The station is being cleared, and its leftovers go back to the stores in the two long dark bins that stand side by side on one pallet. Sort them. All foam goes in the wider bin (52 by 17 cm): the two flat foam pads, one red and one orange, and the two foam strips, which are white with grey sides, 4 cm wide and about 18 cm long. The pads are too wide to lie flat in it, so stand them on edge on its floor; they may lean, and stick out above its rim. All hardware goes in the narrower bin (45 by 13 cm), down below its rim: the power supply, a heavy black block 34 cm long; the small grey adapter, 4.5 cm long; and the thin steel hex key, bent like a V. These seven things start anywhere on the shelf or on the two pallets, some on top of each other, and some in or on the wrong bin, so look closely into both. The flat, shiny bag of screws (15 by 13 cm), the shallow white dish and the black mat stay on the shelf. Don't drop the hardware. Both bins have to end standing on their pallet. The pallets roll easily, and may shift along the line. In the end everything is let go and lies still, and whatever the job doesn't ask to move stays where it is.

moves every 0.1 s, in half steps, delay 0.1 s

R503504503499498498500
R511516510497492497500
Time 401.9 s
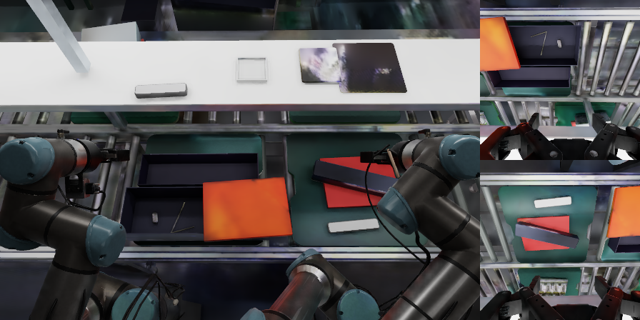C563 R590686346498589545400498500088 L410680347500587549400500500088

R523536520492480493500
R537560533487468486500
R550588547483454482500
R559614556478442477500
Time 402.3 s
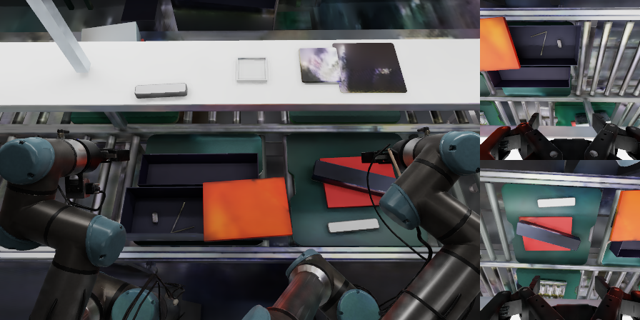C563 R593691349498591542400502491088 L410680347500587549400500500088

R563640565475430474500
R563662570472420473500
R561682571470412472500
R553696568468406473500
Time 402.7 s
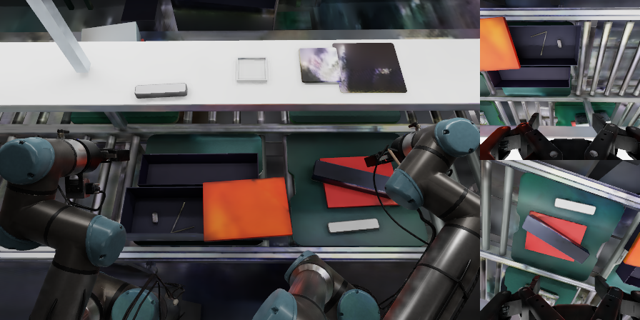C563 R601708357497595531408510462088 L410680347500587549400500500088

R545706563467404476500
R534712555466402478500
R525710544467404482500
R516700534468408484500
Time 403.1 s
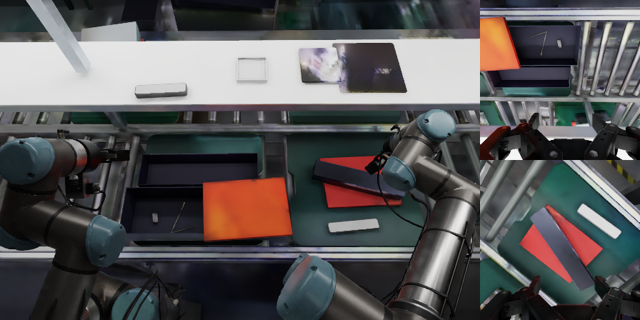C563 R606733364497599516432510428088 L410680347500587549400500500088

R507684525472416487500
R501662517475426489500
R498632510481440491500
R498598505485456496500
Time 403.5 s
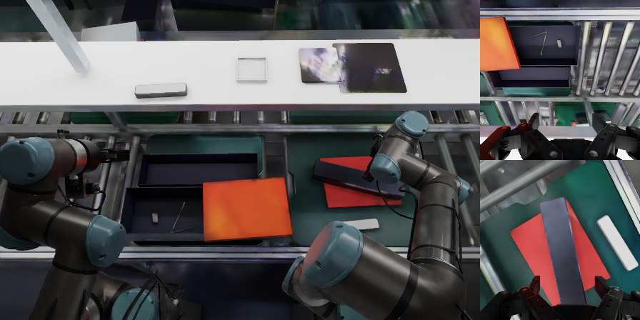C563 R607754367499600504461503408088 L410680347500587549400500500088

R498564501490472498500
R498536501495484498500
R498520501497490499500
R500510500
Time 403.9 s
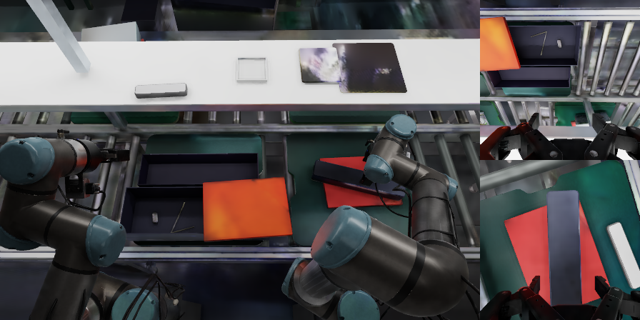C563 R607761368500600500471500404088 L410680347500587549400500500088

R500506500
hold
hold
hold
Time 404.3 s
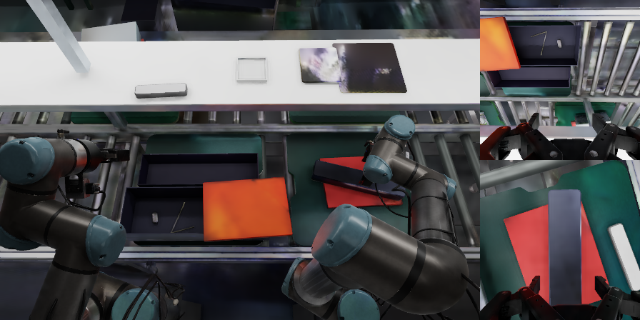C563 R607762368500600500473500404088 L410680347500587549400500500088

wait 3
R500510500
R500522500
R502534499
R502542499
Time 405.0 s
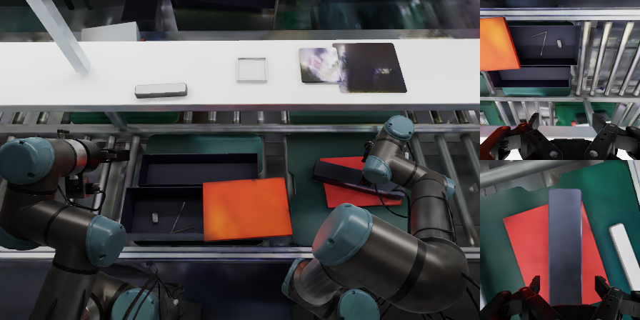C563 R607764368500600500473500404088 L410680347500587549400500500088

R502536499
R502536499
R502534499
R502534499
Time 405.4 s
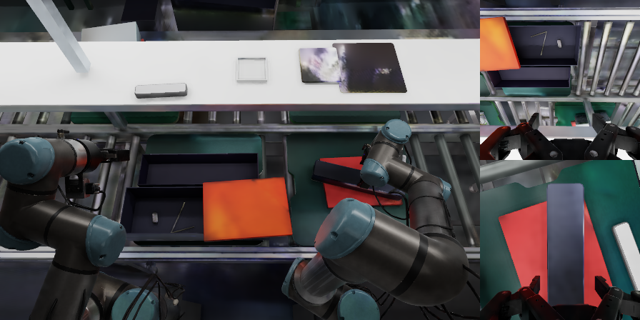C563 R607768368500600500473500404088 L410680347500587549400500500088

R503534501
R503532501
R504530500500498500500
R504524498
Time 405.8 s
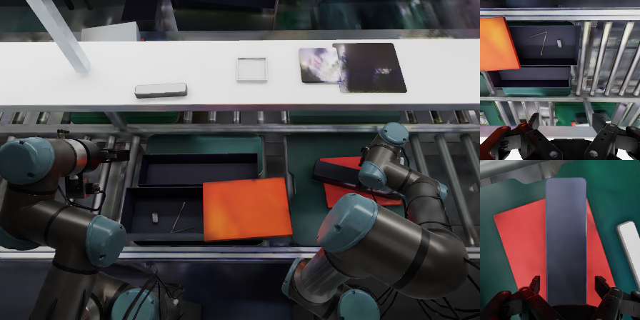C563 R607772368500600500473500404088 L410680347500587549400500500088

R502522499
R502520499
R502516499
R502510499500500500460
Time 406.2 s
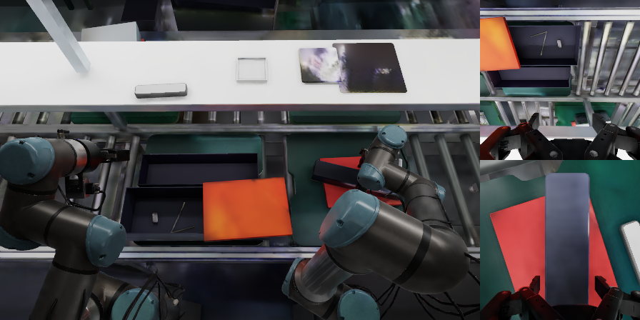C563 R607775368500600500474500403088 L410680347500587549400500500088

R502506499500500500460
R502504499500500500460
hold
R502500499500500500460
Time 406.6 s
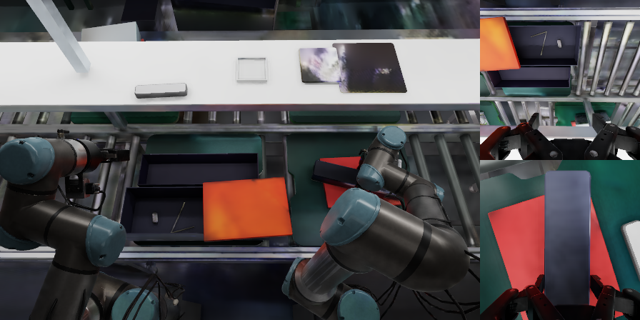C563 R607775368501600500474500403071 L410680347500587549400500500088

R502500499500500500460
R502500499500500500460
R502500499500500500460
hold
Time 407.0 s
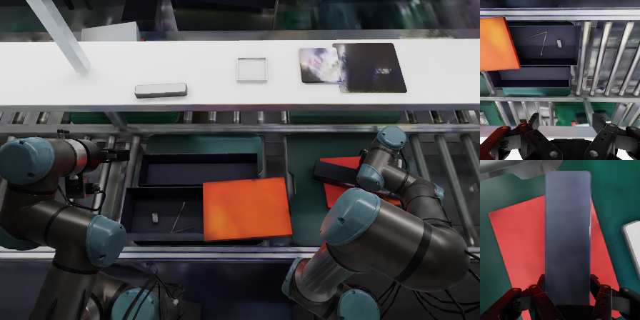C563 R608775368501600500474500403071 L410680347500587549400500500088

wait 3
R500488500
R500476500
R500464500
R501462502
R503466505
R502476504
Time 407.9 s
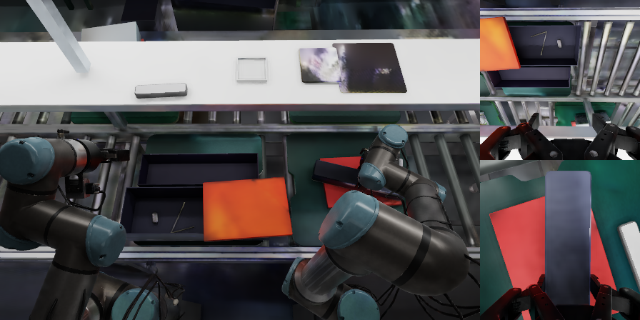C563 R607773367500600499474499403071 L410680347500587549400500500088

R502484504
R502488504
R503492505
R503492505
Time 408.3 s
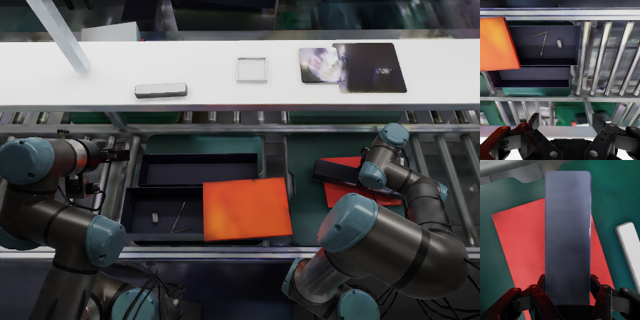C563 R607771367500600499474499403071 L410680347500587549400500500088

R503494505
R502494504
hold
hold
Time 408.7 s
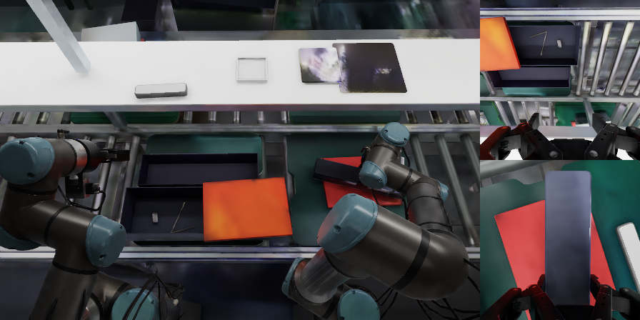C563 R608771368501600500474500403071 L410680347500587549400500500088

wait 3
R485496507
R444482526498496501490
R383458547496492502490
R311430568494488501490
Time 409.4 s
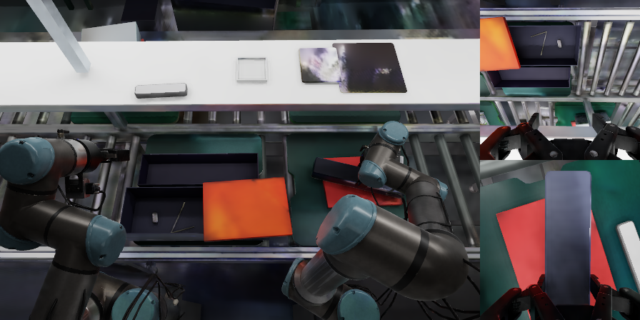C563 R604769369500600500475500403071 L410680347500587549400500500088

R240404572491482500490
R281418555493486499490
R245406539493484499490
R311430519495488498490
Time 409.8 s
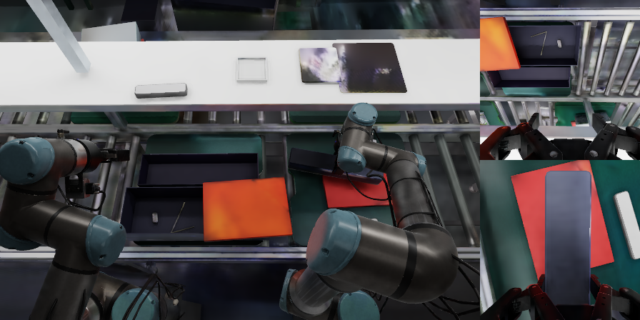C563 R577759378500600497481497402071 L410680347500587549400500500088

R277418504495486498490
R262410486494484496490
R308428485495488498490
R314428474495488498490
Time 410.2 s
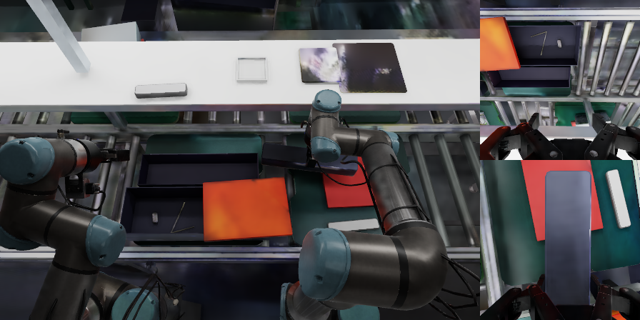C563 R550749378502600494487495401071 L410680347500587549400500500088

R355444472497490497490
R400460478497494497490
R436474486
R467486491
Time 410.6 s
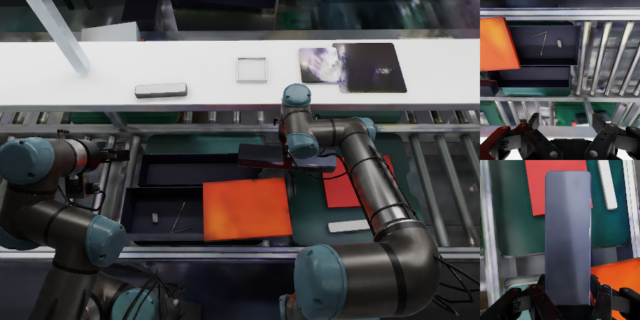C563 R534743375503600493490493401071 L410680347500587549400500500088

R485494496
R493498499
hold
hold
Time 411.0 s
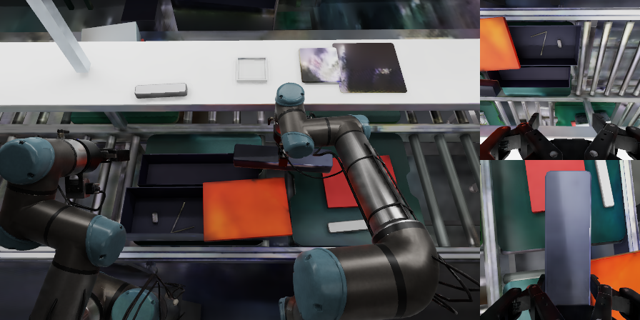C563 R532742375503600493490493401071 L410680347500587549400500500088

hold
R481502507503498501490
R429506524
R350514543505494502490
R259524552507492501490
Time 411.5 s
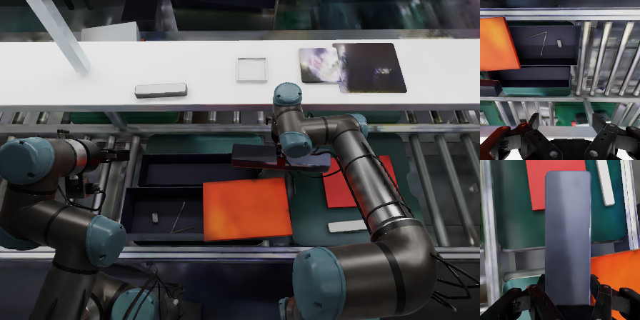C563 R527743377504600493491493401071 L410680347500587549400500500088

R286522542507492501490
R223534529508490503490
R289528516505492502490
R236540496506492504490
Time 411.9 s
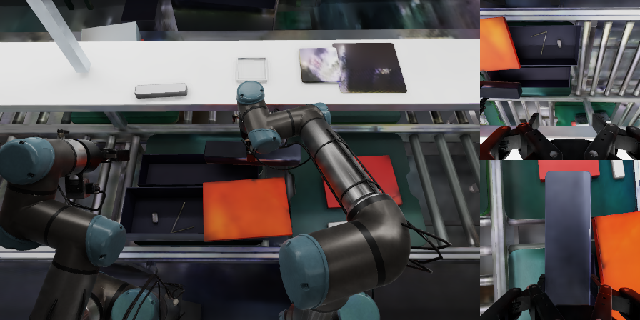C563 R498746382503600496495496400071 L410680347500587549400500500088

R298532492506494504490
R257542471506492504490
R252548454506492504490
R303538459504494505490
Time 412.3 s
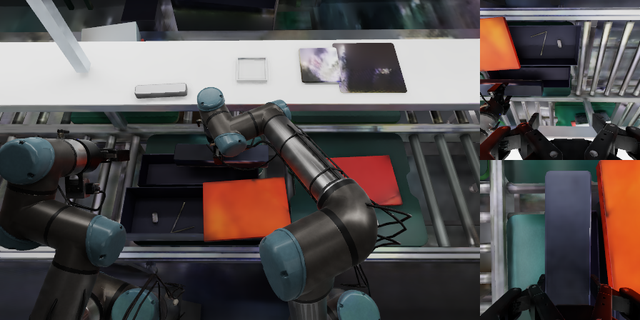C563 R471750380502600499498499400071 L410680347500587549400500500088

R336534459503494503490
R396522471
R437512483
R467506491
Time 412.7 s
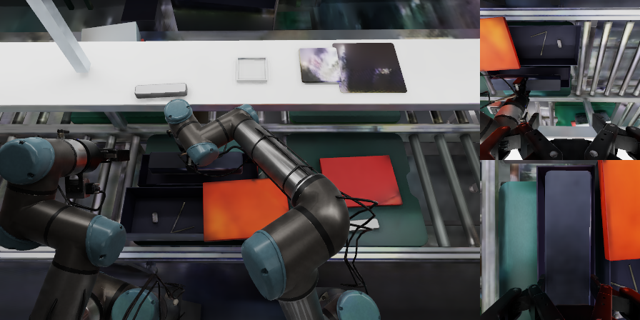C563 R452754376501600500500500400071 L410680347500587549400500500088

R483502497
R493500499
hold
hold
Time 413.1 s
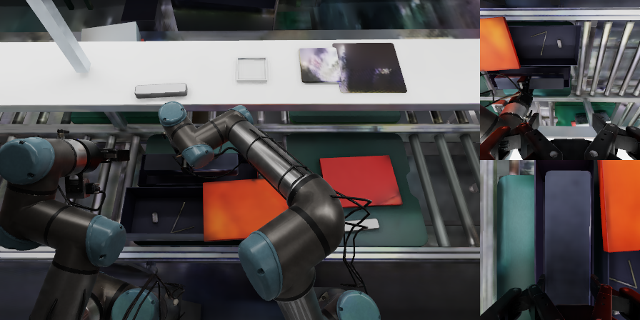C563 R450755375501600500501500400071 L410680347500587549400500500088

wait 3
R501512502
R501524502
R501536502
R502546499
R503550501
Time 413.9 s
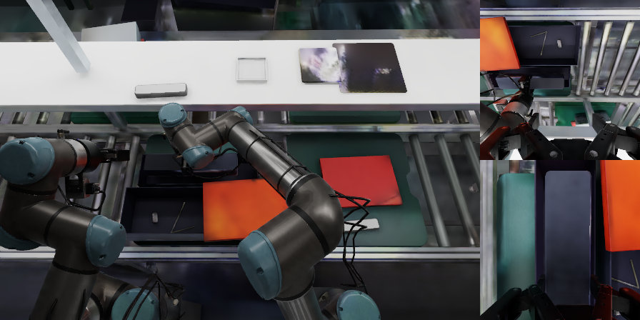C563 R450757376501600500501500400071 L410680347500587549400500500088

R503552501
R503552501
R503552501
R502552499
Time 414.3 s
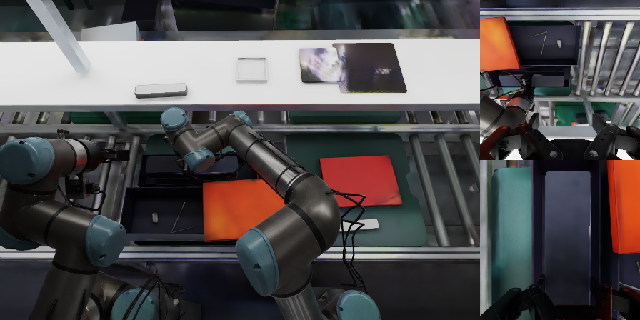C563 R450763376501600500501500400071 L410680347500587549400500500088

R502552499
R502552499
R502550499
R502548499
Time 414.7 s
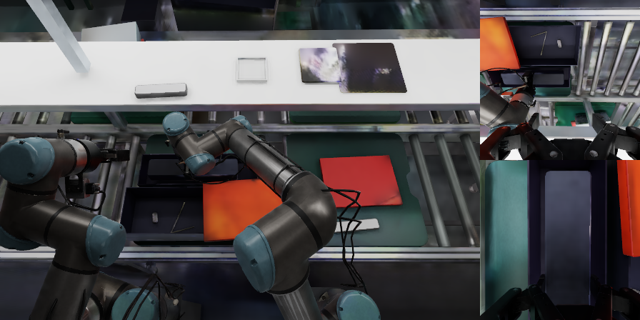C563 R450769376501600500501500400071 L410680347500587549400500500088

R504544498
R504540498
R504530498
R502526499
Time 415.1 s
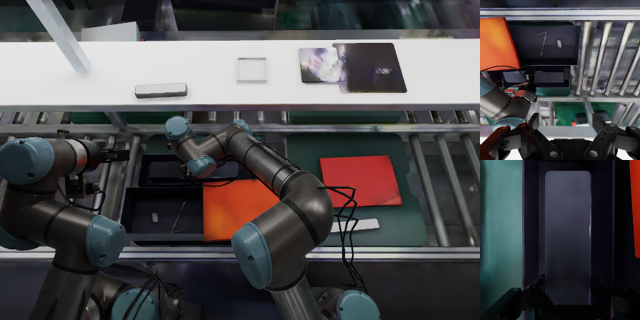C563 R450773376501600500501500400071 L410680347500587549400500500088

R502524499
R502518499498500501514
R502514499498500501509
R502510499498500501509
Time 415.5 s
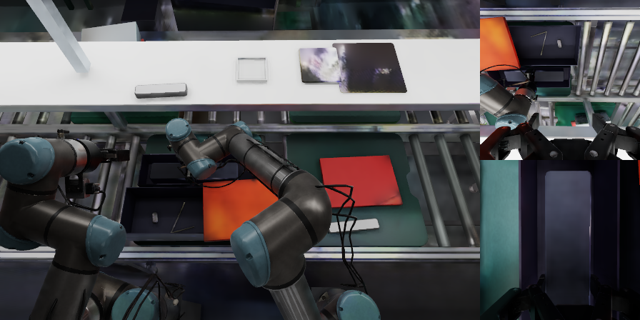C563 R450776376501600500501500400071 L410680347500587549400500500088

R504506498500500500509
R504506498500500500508
R503506497
R503504497
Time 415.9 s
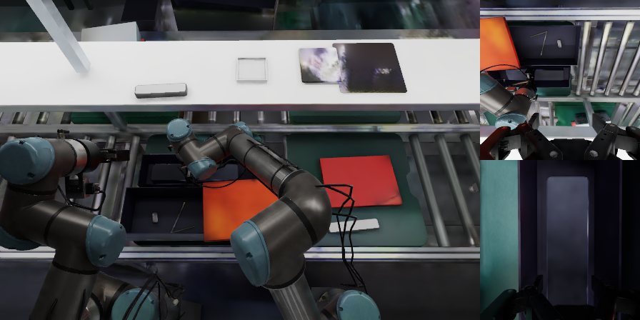C563 R450776376500600500501500400080 L410680347500587549400500500088

hold
hold
hold
hold
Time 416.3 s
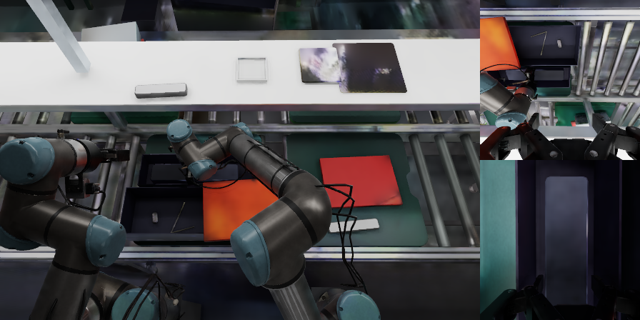C563 R450777375501600500501500400079 L410680347500587549400500500088

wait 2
R500486500
R500474500
R498462501
R499454503
R499454503
R499466503
